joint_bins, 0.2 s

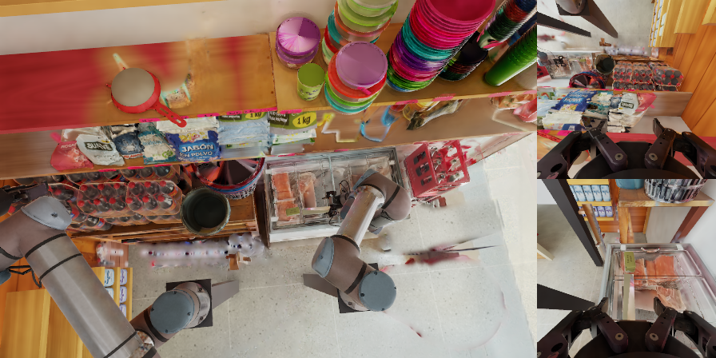R joints 50 29 64 -162 -66 46, 429 -352 -676, 1 52 -85, 100 -1 1, 87. L joints 123 -109 100 -107 -105 28, 347 603 452, 50 -1 -87, -2 100 -2, 88. Camera 85 14 1264, 27 -2 -96, -9 -100 0

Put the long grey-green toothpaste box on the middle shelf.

128 135 117 132 128 128 253 128 128 128 128 128 128 255
